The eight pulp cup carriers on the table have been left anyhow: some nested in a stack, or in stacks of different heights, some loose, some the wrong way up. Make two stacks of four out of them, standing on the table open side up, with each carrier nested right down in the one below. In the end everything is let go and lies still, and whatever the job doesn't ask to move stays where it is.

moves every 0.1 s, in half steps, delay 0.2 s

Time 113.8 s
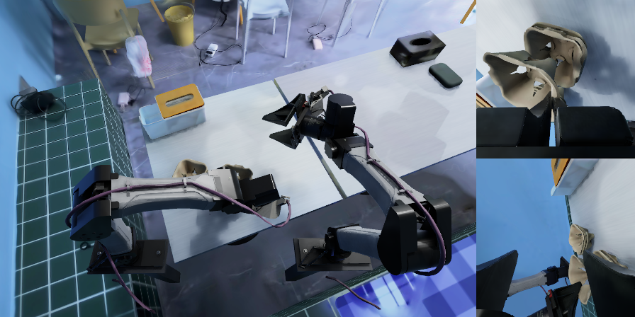C561 R523657364421529554532595497086 L498686322517589542483544412002

L478548493499508513499
L480546494498508511499
L482542495498508511499
L479542496498508511499
L480540494498508511499
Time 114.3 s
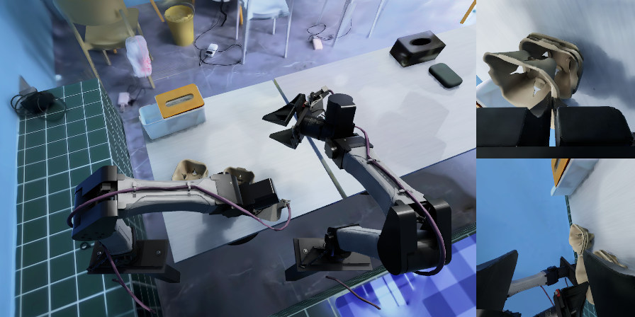C561 R523657364421529554532595497086 L499691322518589542482545412002

L480538494498508511499
L480538494498508511499
L480538494498508511499
L480536494498508511499
L481530493498506511499
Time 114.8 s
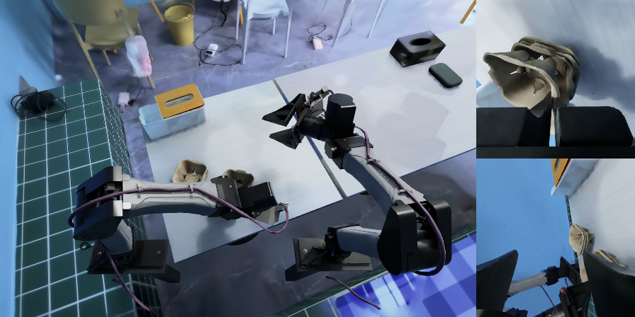C561 R523656364421529554532595497086 L499696322518589542480545413002

L481524493498506511499
L483522494497506508499
L482520495497504508499
L482520495497504508499
L482518495497504508499
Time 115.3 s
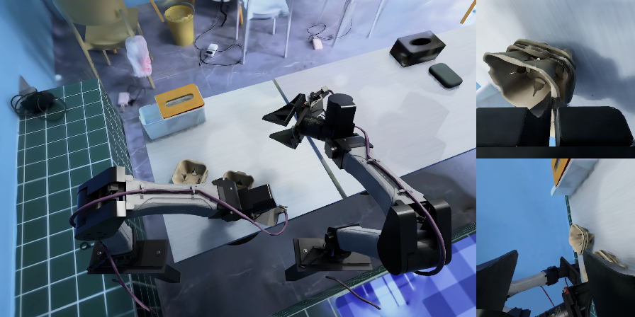C561 R523656364421529554532595497086 L499697322518589542478545413002

L485514498498504506499
L492508497
L497504498
hold
hold
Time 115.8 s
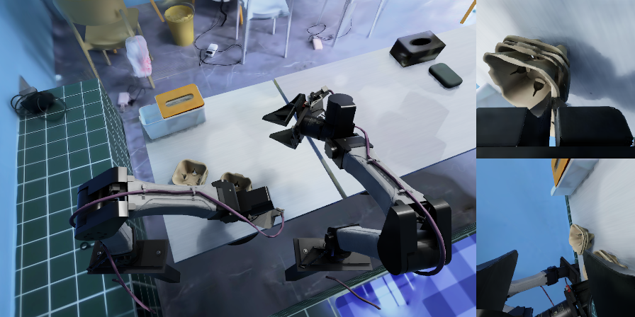C561 R523656364421529554532595497086 L496699321515590541475544414002

hold
hold
L500498500498500499515
L500498500498500499515
L500498500500500500512
hold
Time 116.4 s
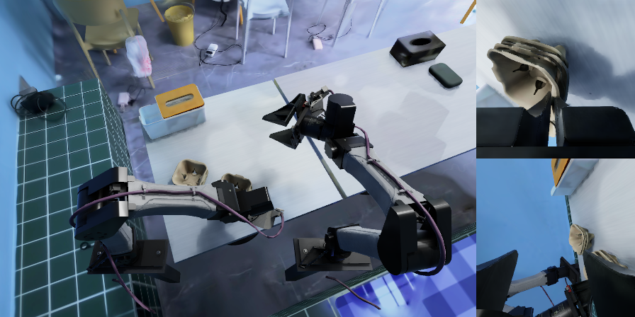C561 R523656364421529554532595497086 L496700321515590540474543413015

hold
hold
L497480493
L494462484
L495436478501500498506
L508412479502498489506
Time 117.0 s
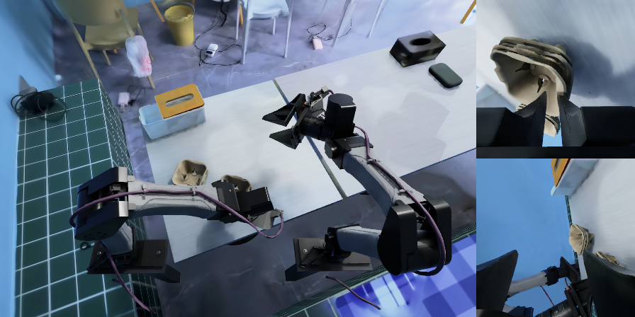C561 R523656364421529554532595497086 L494700320513591540473542413016

L520394487504496483518
L520392491504496483515
L519422496504496486509
L517450499504496486500
L512472500504496490500
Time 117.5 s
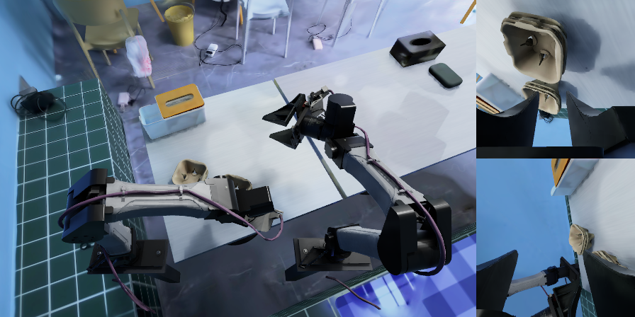C561 R523656364421529554532595497086 L493687317511591539471540413036

L507476500503496492500
L509476501503496492500
L509476501503498492500
L509478501504498493500
L506484502503498495500
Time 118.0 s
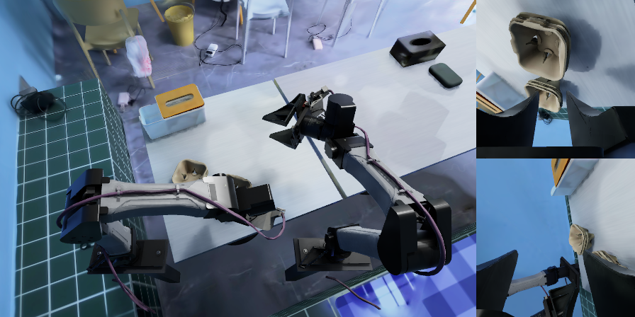C561 R523656364421529554532595497086 L494684316513591539473541413036

L503490502
L501496503
L498498503
hold
hold
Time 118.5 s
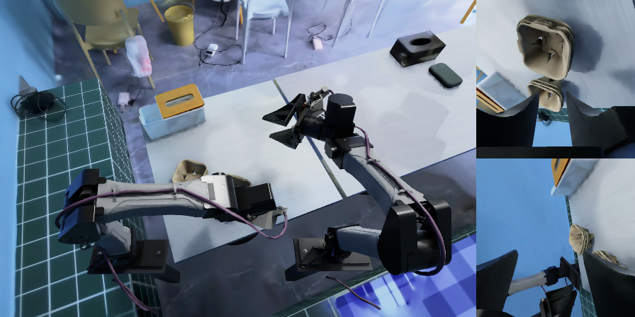C561 R523656364421529554532595497086 L495682316515590540475543413036

hold
hold
hold
hold
hold
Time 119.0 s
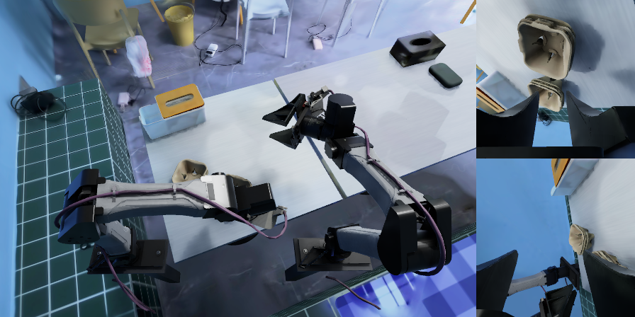C561 R523656364421529554532595497086 L495682317515590541475543413036

hold
hold
hold
hold
hold
